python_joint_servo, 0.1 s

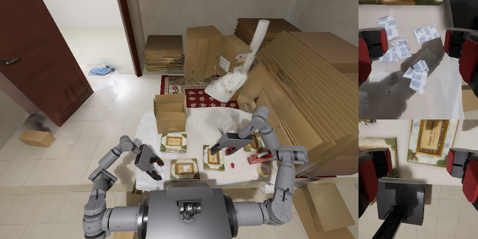R joints 1 56 47 -88 88 125 52, 416 -297 259, 13 16 -98, 2 -99 -15, 106. L joints -131 -68 135 -99 -71 95 38, 367 172 31, -18 -47 -87, -98 14 12, 106. Camera -81 49 1256, 64 -4 -77, -4 -100 2
right.servo_j([0.016, 0.986, 0.818, -1.535, 1.531, 2.186, 0.911])
right.gripper.move(0.106)
left.servo_j([-2.288, -1.190, 2.359, -1.728, -1.242, 1.666, 0.658])
left.gripper.move(0.106)

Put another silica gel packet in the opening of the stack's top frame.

right.servo_j([0.014, 0.993, 0.815, -1.529, 1.530, 2.187, 0.908])
left.servo_j([-2.330, -1.210, 2.362, -1.634, -1.278, 1.703, 0.799])
